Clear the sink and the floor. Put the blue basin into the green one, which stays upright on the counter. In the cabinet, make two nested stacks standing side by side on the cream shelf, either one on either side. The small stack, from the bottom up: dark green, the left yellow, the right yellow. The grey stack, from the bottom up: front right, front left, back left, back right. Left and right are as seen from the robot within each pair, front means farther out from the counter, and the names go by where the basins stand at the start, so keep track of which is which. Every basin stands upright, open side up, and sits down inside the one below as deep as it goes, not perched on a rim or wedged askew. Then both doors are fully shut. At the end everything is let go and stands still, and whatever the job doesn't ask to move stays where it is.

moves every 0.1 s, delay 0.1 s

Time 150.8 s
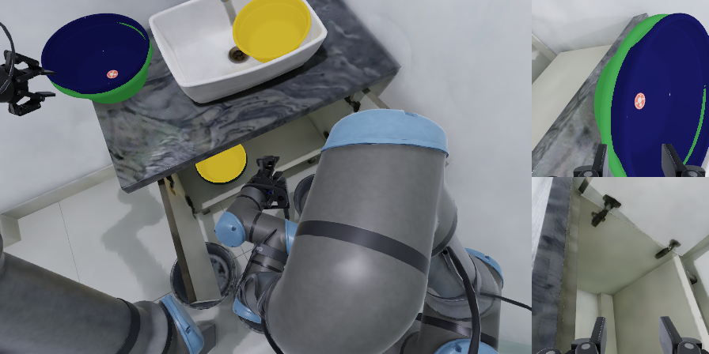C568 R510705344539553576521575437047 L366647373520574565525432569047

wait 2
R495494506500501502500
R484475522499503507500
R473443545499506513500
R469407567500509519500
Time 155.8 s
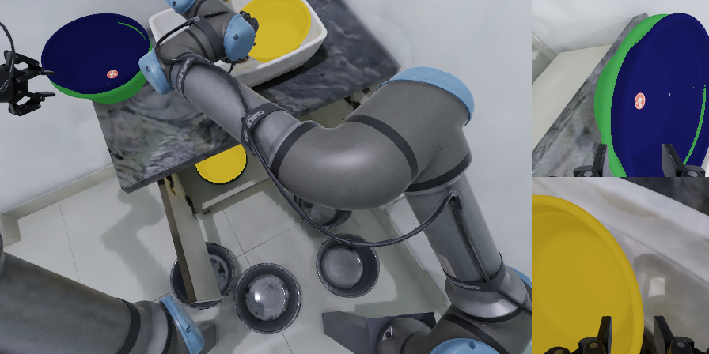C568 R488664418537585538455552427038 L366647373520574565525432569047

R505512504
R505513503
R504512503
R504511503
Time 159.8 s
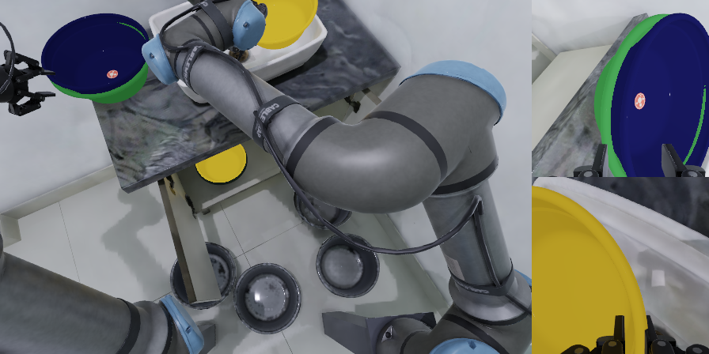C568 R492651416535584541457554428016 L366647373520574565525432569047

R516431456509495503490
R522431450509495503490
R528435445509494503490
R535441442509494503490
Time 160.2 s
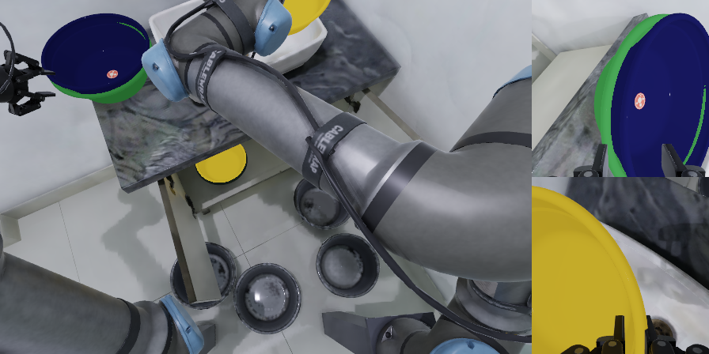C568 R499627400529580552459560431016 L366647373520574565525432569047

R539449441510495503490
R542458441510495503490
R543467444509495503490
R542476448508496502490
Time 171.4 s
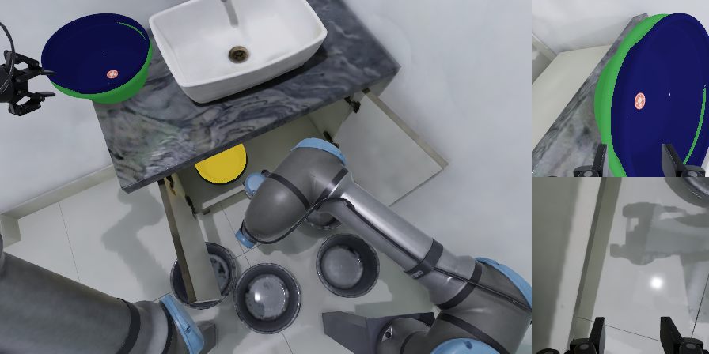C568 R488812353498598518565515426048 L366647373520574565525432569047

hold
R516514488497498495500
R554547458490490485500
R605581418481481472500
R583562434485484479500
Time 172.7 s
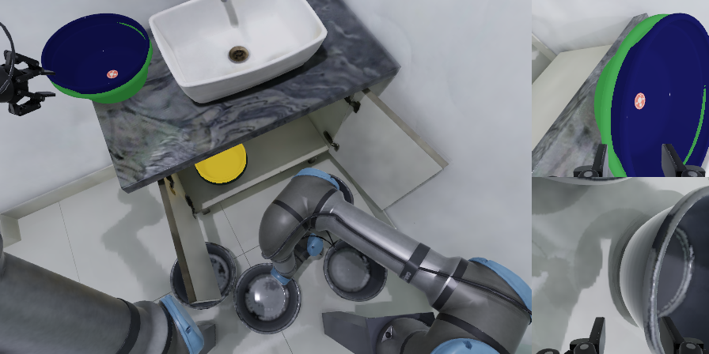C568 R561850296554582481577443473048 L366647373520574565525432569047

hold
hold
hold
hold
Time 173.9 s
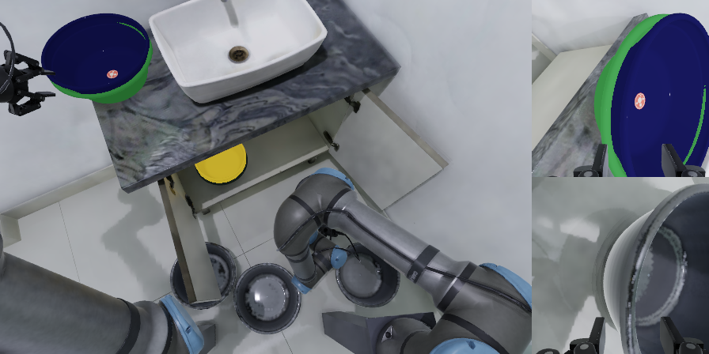C568 R585851288554582481578443473048 L366647373520574565525432569047

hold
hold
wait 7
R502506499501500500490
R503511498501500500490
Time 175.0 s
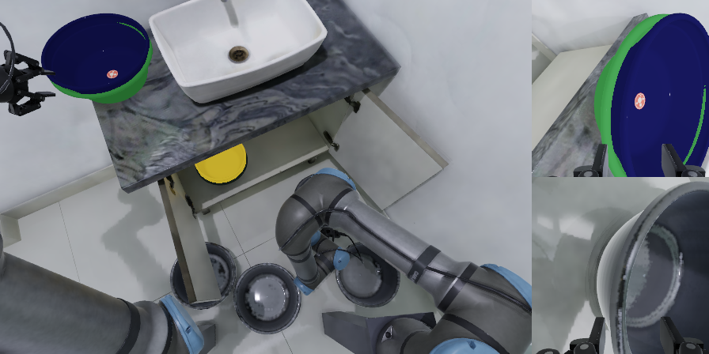C568 R587851287554582481577443473048 L366647373520574565525432569047

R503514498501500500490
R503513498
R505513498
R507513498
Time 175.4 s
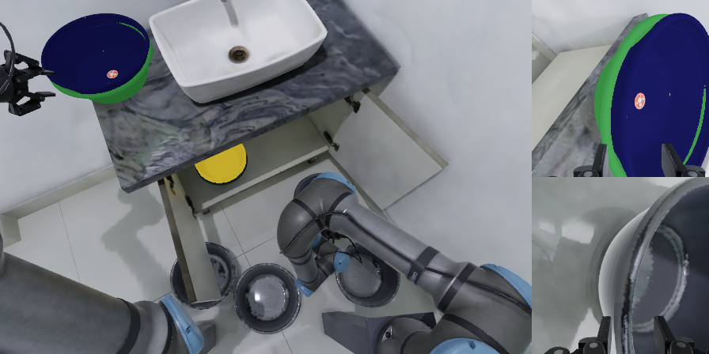C568 R588856286554582482577443473038 L366647373520574565525432569047

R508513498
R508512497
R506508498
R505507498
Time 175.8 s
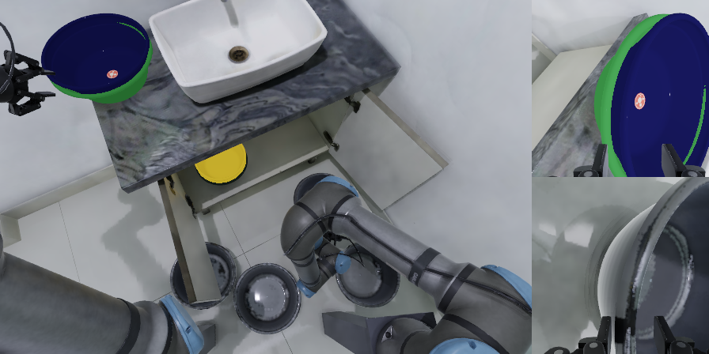C568 R591860285554582482577443473038 L366647373520574565525432569047

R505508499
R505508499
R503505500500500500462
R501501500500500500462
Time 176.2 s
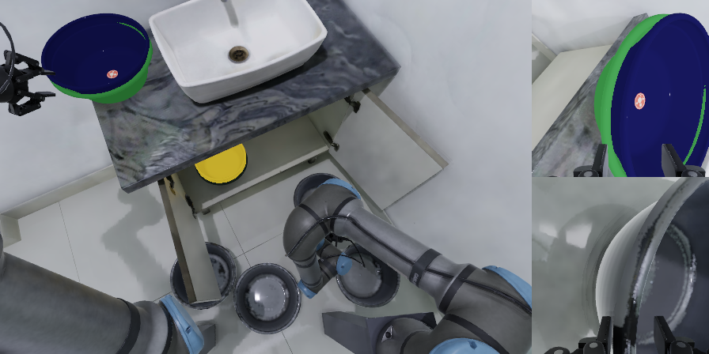C568 R592863284554582482577443473038 L366647373520574565525432569047

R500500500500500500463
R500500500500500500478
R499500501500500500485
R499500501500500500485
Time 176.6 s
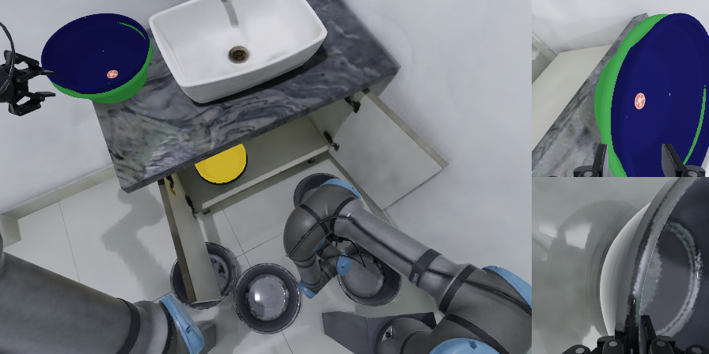C568 R593863284554582482577443473015 L366647373520574565525432569047

R499500500500500500485
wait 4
R500495500
R500489501
R500484501
R500484501
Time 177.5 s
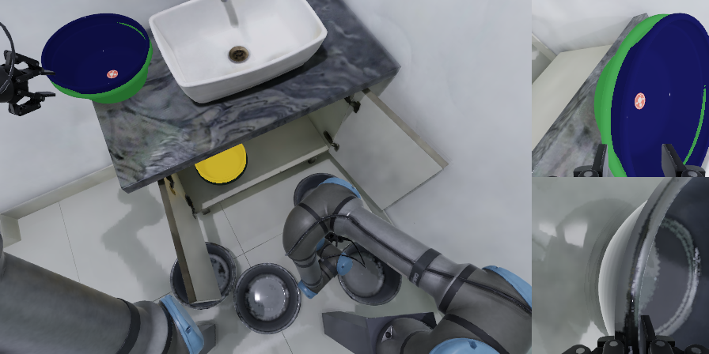C568 R593861284554582481577443473015 L366647373520574565525432569047

R500484501
R500485501
R500490501
R500496501
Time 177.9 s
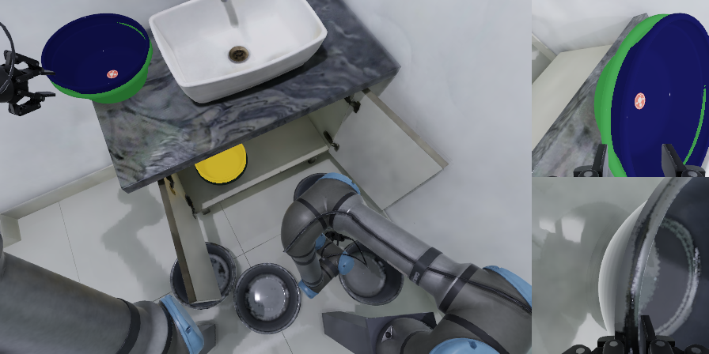C568 R593856284554582481577443473015 L366647373520574565525432569047

R500499501
hold
R496490507500496500490
R485465522498485501490
R471435539497471500490
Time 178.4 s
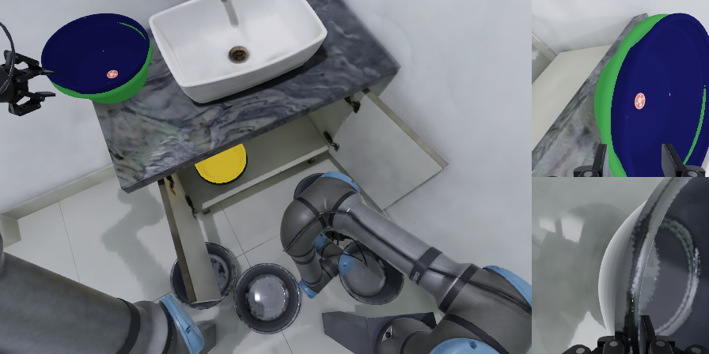C568 R592853286555582483578443476015 L366647373520574565525432569047

R463415546495463499490
R464416540496464498490
R475439526497474499490
R488471511499488499490
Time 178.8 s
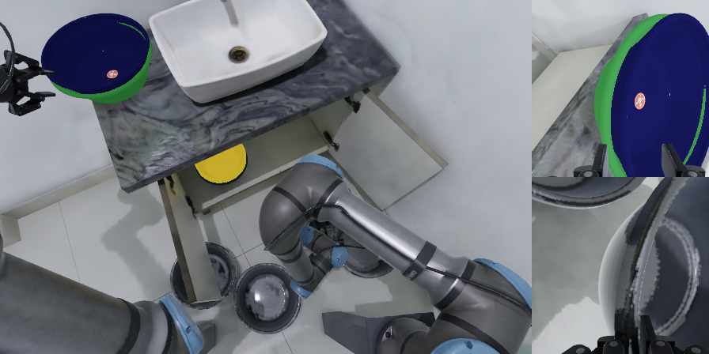C568 R580825300559581503580441513015 L366647373520574565525432569047

R497493503499497500490
hold
hold
hold
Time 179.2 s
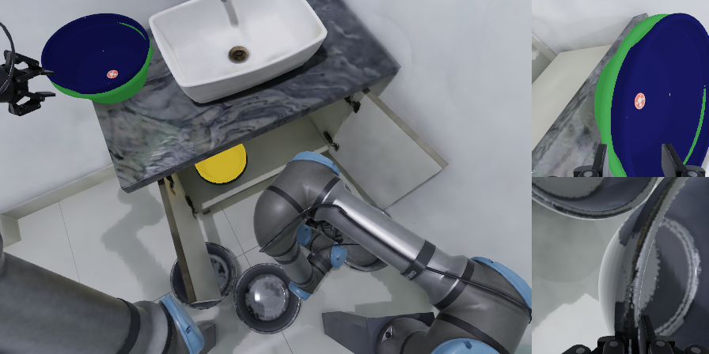C568 R578820302559581506579442519015 L366647373520574565525432569047

R497499504500499500490
R488498515500496501490
R475496531501491503490
R462493548501486505490
R452488562501482506490
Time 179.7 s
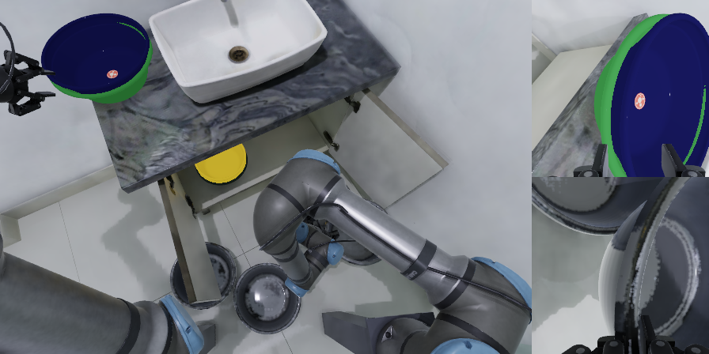C568 R572820309556582510579443524015 L366647373520574565525432569047

R445481573502479506490
R441473580503478505490
R440465583505477503490
R441458584505477502490
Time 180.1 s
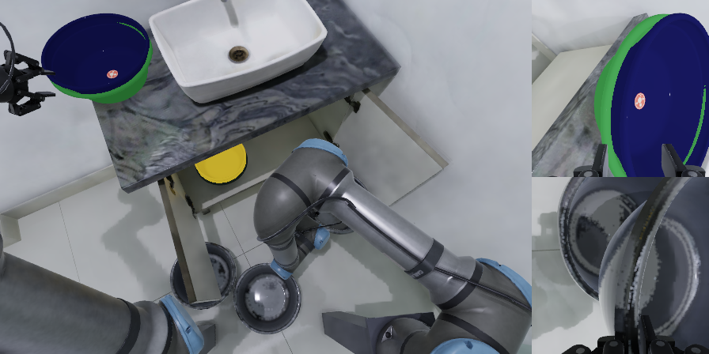C568 R552812335546585526574448543015 L366647373520574565525432569047

R446453582506478501490
R452450577506480500490
R459451568506482498490
R467455557506485498490
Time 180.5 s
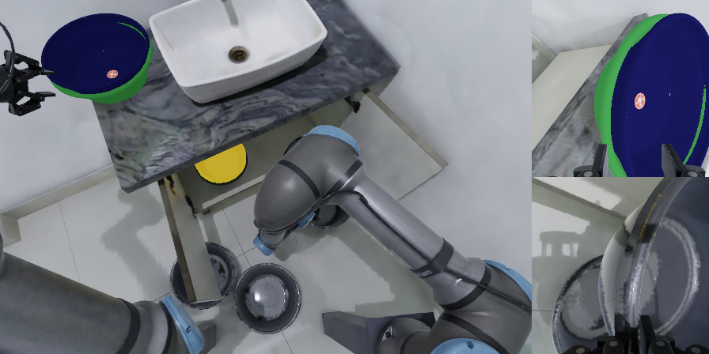C568 R534798361536584541562445556015 L366647373520574565525432569047

R476464543505489498490
R486476527503494499490
R494489512501497499490
R499497504
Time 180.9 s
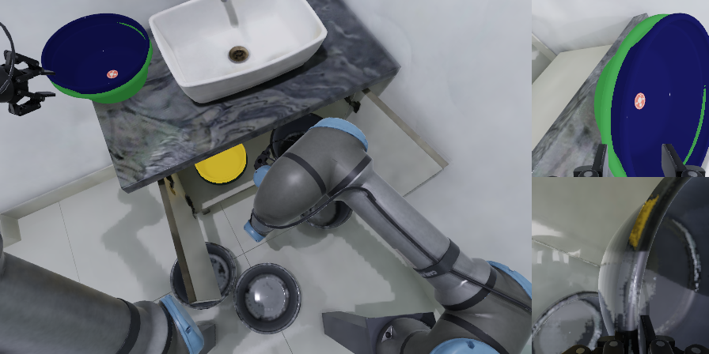C568 R524784378531580551551440562015 L366647373520574565525432569047

hold
hold
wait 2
R499502503
R495507510499496500490
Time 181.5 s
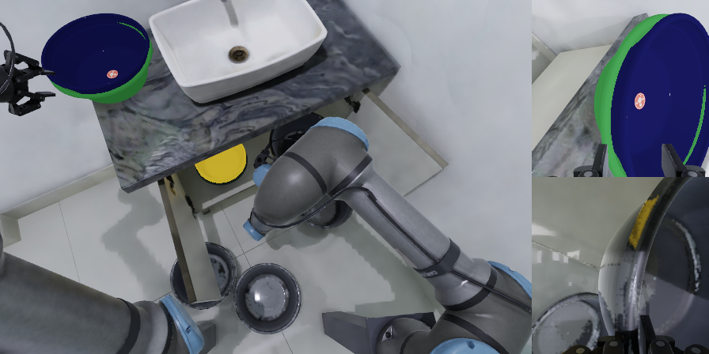C568 R524783379531580552550440562015 L366647373520574565525432569047

R491515520497492500490
R488522530495487501490
R487526538495485501490
R487527543495482500490
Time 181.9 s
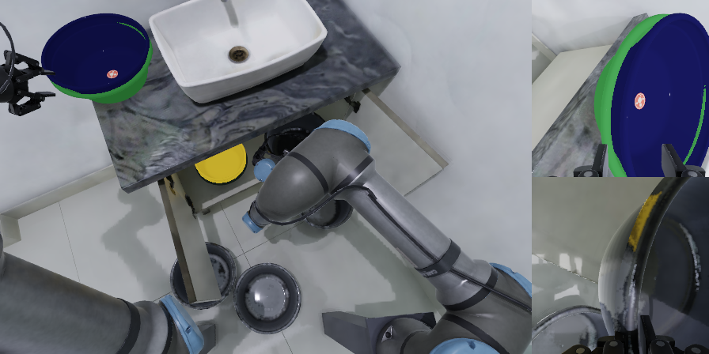C568 R520788388525582552543443570015 L366647373520574565525432569047

R489525545497480500490
R491522545498480500490
R494518541499481500490
R496514536500484499490
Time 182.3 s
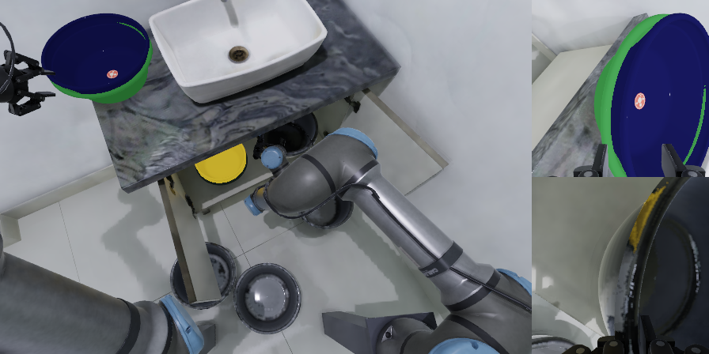C568 R516796405511584554525445580015 L366647373520574565525432569047

R499511526500487499490
R500507516500492500490
R501504506500496500490
R501503500
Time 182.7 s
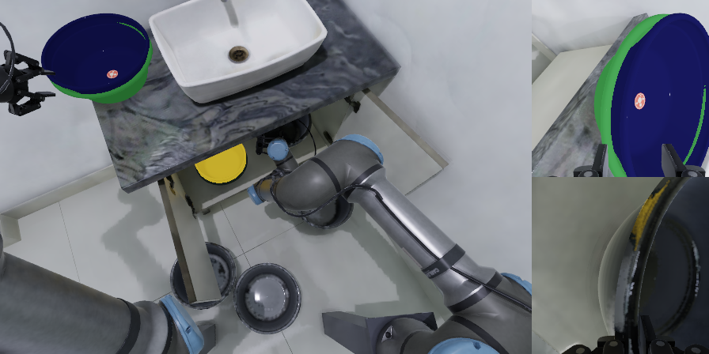C568 R515799414504583555513445583015 L366647373520574565525432569047

R500502499
hold
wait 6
R500506500
R500511500
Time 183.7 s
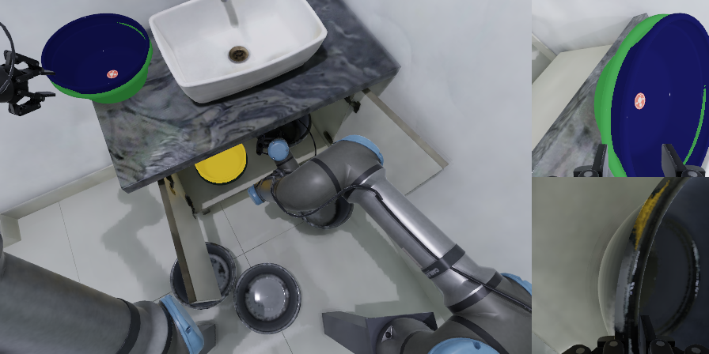C568 R515800414503583555512445583015 L366647373520574565525432569047

R501515500
R501515500
R500512500501501500490
R500509500
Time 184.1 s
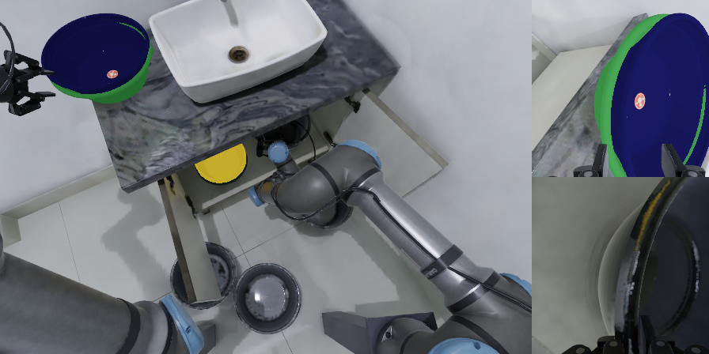C568 R515804414503583555512445583015 L366647373520574565525432569047

R500503500501501501517
R500500500500500501517
R500497498500500500517
R500495498500500500509
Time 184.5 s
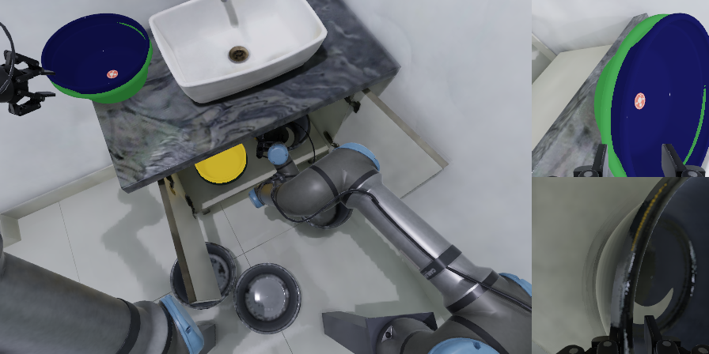C568 R515807413504583556513444582027 L366647373520574565525432569047

R500492498500500500508
R499491498500500501508
R498492498500500500508
R498492498
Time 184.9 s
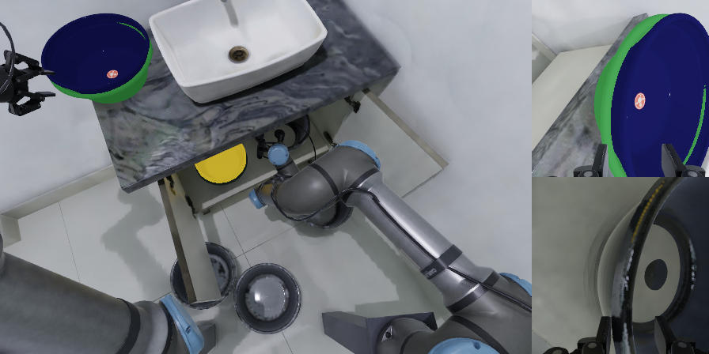C568 R516805412504583555513445582040 L366647373520574565525432569047

R498489497500500500508
R499486495500500501508
R498484494500500501508
R498485493
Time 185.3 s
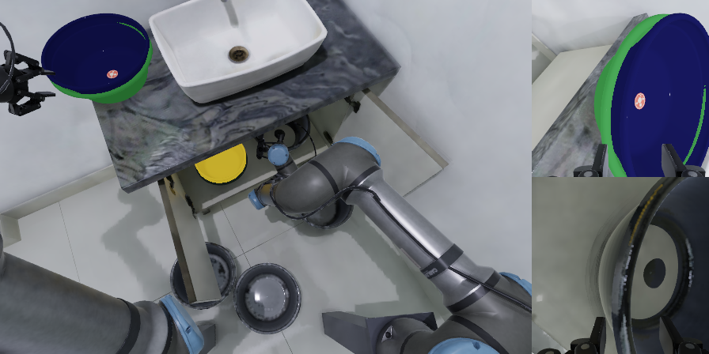C568 R516802410504583555513445582048 L366647373520574565525432569047

R497485493
R498485493
R498484493
R498484493
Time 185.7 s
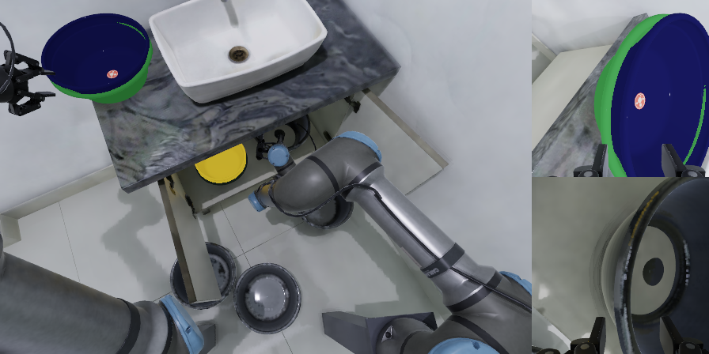C568 R515798407504583555513445583048 L366647373520574565525432569047

R498489496
R499494500
R499498502
R499498502
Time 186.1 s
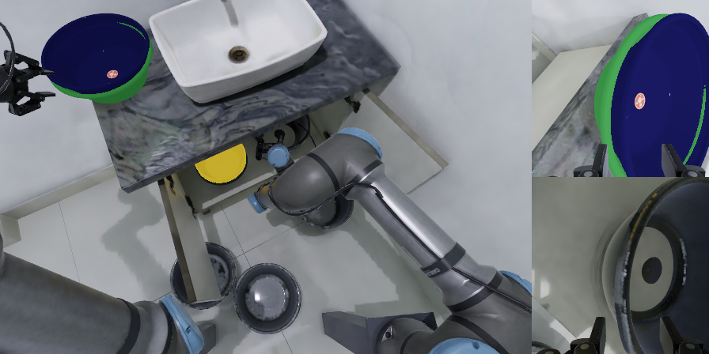C568 R515795405504583555513445583048 L366647373520574565525432569047

R500498501
hold
hold
R499498501
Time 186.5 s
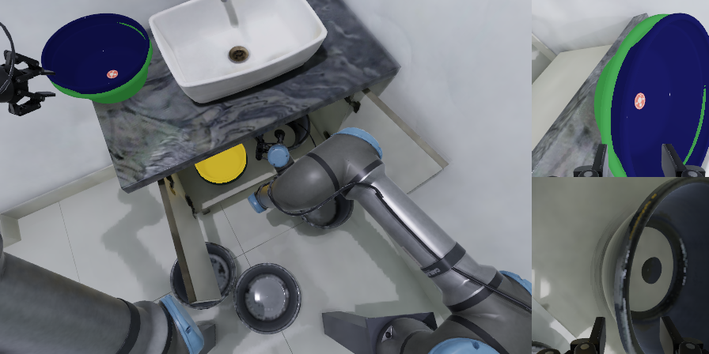C568 R515795405503583555513445583048 L366647373520574565525432569047

hold
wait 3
R501507490498501502500
R503522465491503507500
R506538432482506512500
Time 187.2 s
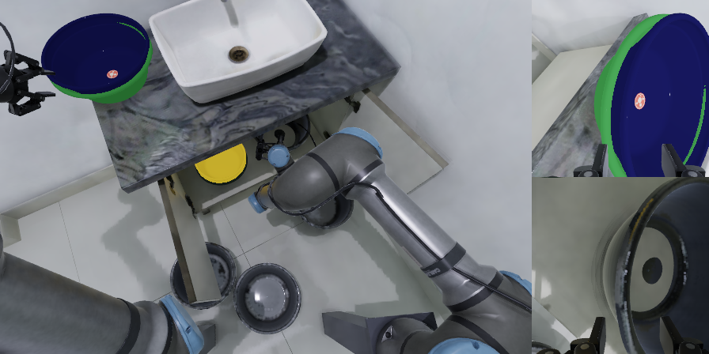C568 R515796403502584554515447583048 L366647373520574565525432569047

R509544410475508515500
R510536410476509514500
R508522435482508510500
R504509469492504505500
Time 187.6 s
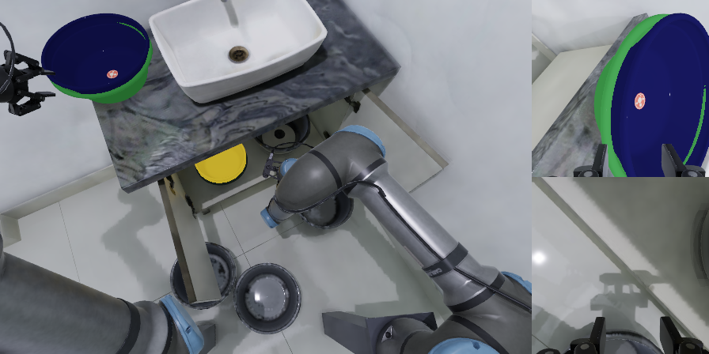C568 R518810373491595529530475592048 L366647373520574565525432569047

R501502493
hold
R501501499
R501501499
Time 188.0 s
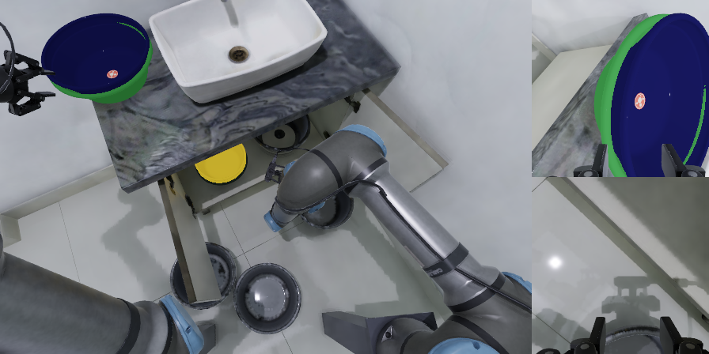C568 R518811369489596525533480592048 L366647373520574565525432569047

R501501499
hold
R502509490497501501500
R505530463491504505500
R510557424482509510500
R515574387475514513500
R521576361468517514500
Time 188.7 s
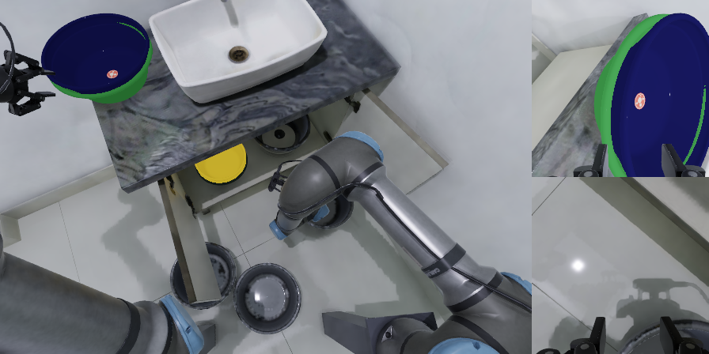C568 R521824351482598512540497592048 L366647373520574565525432569047

R515547406478512509500
R518538401477513509500
R521532389474515509500
R519527403477513507500
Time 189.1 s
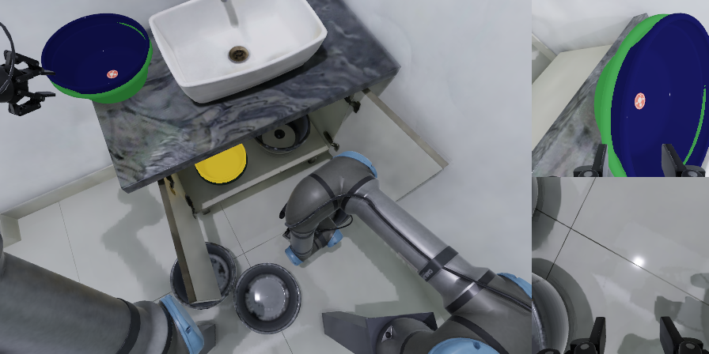C568 R527843311469594485554531579048 L366647373520574565525432569047

R517515418480511505500
R516509428482511504500
R516507428482510504500
R507502469492505502500
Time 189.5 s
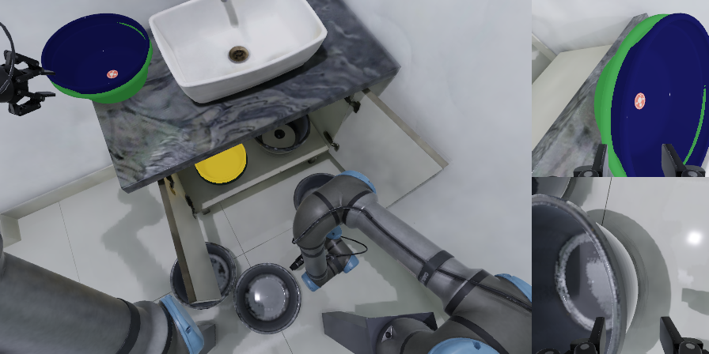C568 R534849278458584465561554557048 L366647373520574565525432569047

R502500492
hold
hold
hold
